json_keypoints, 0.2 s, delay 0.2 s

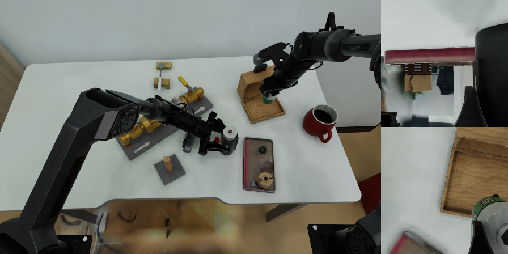R 431 -242 143, 21 11 -97, 46 -89 0, 39. L 305 -100 51, -26 -84 -47, 95 -30 0, 50. Camera -10 0 728, 48 2 -87, -3 -100 -3
{"right": {"points": [405.1, -255.6, 259.5, 417.2, -215.9, 143.0, 444.4, -268.4, 143.0]}, "left": {"points": [336.7, 0.8, 106.9, 338.7, -110.8, 50.6, 272.0, -90.0, 50.4]}}

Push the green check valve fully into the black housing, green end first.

{"right": {"points": [325.0, -171.6, 309.5, 339.1, -146.1, 192.7, 352.1, -161.3, 192.6]}, "left": {"points": [335.8, 1.1, 105.4, 317.8, -104.0, 48.5, 290.2, -95.3, 48.5]}}
